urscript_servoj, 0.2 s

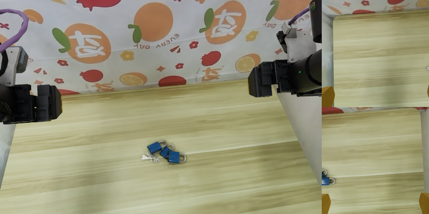R joints -5 79 97 -82 -3 -1, 287 -248 287, 43 1 -90, -5 -100 -3, 90. L joints 12 77 99 -83 6 12, 279 271 310, 50 1 -87, -2 -100 -2, 93. Camera 1 39 695, 54 -6 -84, -11 -99 0
servoj([-0.0846, 1.3838, 1.6861, -1.4334, -0.0467, -0.0224]) # right
rq_move(9) # right
servoj([0.2072, 1.3436, 1.7256, -1.4399, 0.0986, 0.2054]) # left
rq_move(0) # left

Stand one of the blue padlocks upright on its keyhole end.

servoj([0.1948, 1.5754, 1.7511, -1.5534, 0.1281, 0.5438]) # right
rq_move(42) # right
